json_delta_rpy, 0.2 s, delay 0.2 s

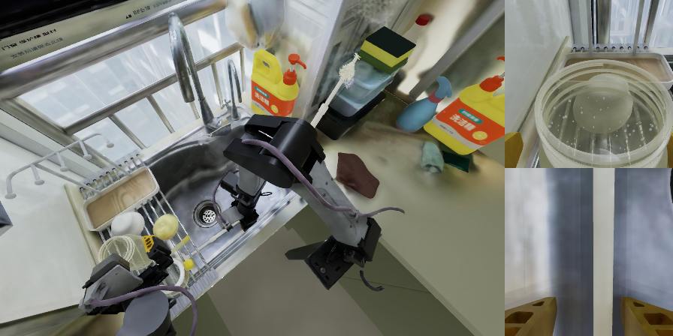R 253 -139 -182, -11 39 -91, 99 1 -12, 42. L 292 123 81, 96 11 -24, 11 -99 -3, 94. Camera 122 -97 533, 36 -27 -90, -60 -80 0

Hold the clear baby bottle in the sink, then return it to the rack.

{"right": {"position": {"x": -0.7, "y": 0.0, "z": -0.3}}, "left": {"position": {"x": -0.7, "y": 0.4, "z": -0.4}}}
